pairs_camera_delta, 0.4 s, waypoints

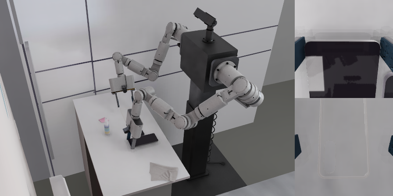R -141 39 2089, 18 98 5, -94 18 -28, 93. L -96 256 1838, -16 85 50, -34 -53 78, 75. Camera 1275, 0 -83 -56

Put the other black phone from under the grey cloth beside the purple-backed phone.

R: position x=+0 y=+0 z=+0 rotation rx=+0.0 ry=-0.3 rz=-0.1 grip=+1 | L: position x=+1 y=+10 z=+7 rotation rx=+0.0 ry=+0.1 rz=-0.1 grip=-41
